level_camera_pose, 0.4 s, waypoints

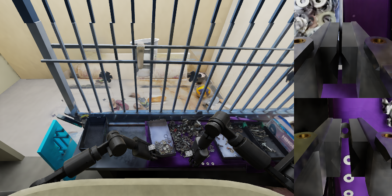R 260 769 285, 0 100 1, 0 -1 100, 6. L 69 769 323, 64 77 9, 14 0 -99, 3. Base. Camera 812, 0 68 73, 100 0 0
R565692321500600501500499600006 L517692331564577509514500401003 B500500500

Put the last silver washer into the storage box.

R552684327494599511497489599003 L517692331564577509514500401000
